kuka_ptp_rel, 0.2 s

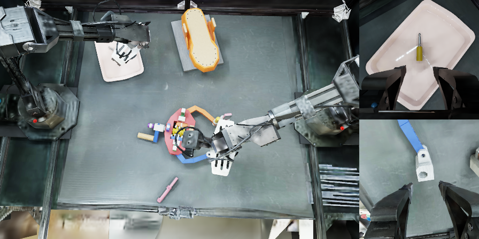R joints 21 11 10 -1 68 31, -143 -108 92, 1 -1 -100, 99 -15 1, 37. L joints 25 13 20 27 74 -134, 213 220 59, 28 43 -86, 84 -55 0, 43. Camera -284 22 937, 28 0 -96, 2 -100 1

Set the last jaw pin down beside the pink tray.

R: GRIP(37.0)
L: PTP_REL {A1 0.31, A2 0.24, A3 0.58, A4 0.23, A5 -0.86, A6 -0.15}
L: GRIP(43.4)
